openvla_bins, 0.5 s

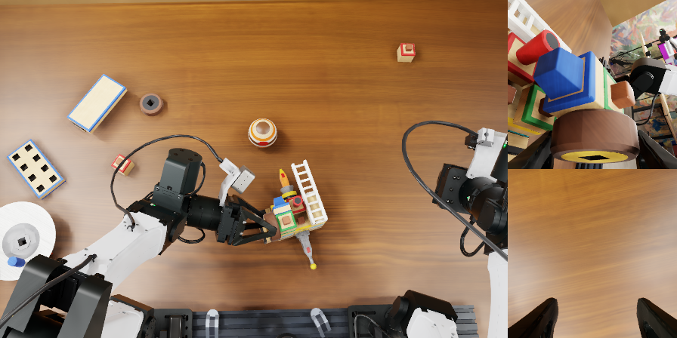R 348 22 736, 12 -19 97, 97 22 -8, 53. L 22 103 781, 96 22 19, 14 19 -97, 51. Camera 903, 0 -31 -95

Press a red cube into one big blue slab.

128 128 128 128 128 128 143 130 127 138 126 127 126 108
